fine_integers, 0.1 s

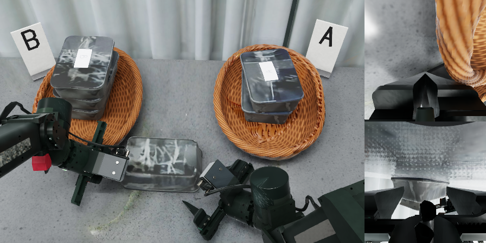R 381 0 23, 55 74 -39, -82 57 -8, 83. L 422 184 20, 24 -51 -83, 87 -26 41, 0. Camera -1 1 699, 64 5 -77, 4 -100 -3
38145,23,2331,-9853,17570,5436,8338,42161,18369,2004,21105,14320,-1182,0

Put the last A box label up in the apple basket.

38441,556,2202,-9764,17514,5345,8380,42473,18022,1535,21060,14300,-1020,0
